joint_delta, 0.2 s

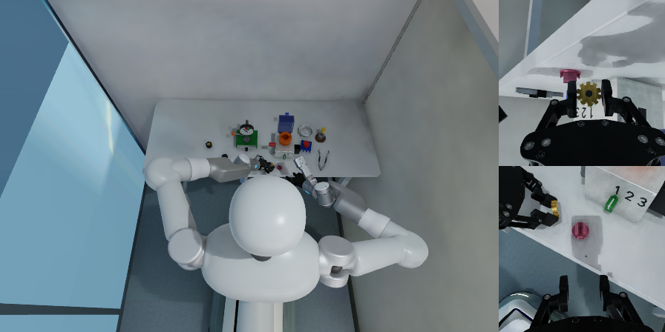R joints 50 66 -74 -120 79 29 -21, 442 -141 62, 61 42 -67, 56 -83 0, 32. L joints -91 25 120 -87 77 -16 -8, 508 -36 35, 39 -56 -73, 77 63 -7, 24. Camera -165 26 1303, 46 3 -89, 7 -100 0

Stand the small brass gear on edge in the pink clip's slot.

R500500500500500500500499 L494474498519501481509489
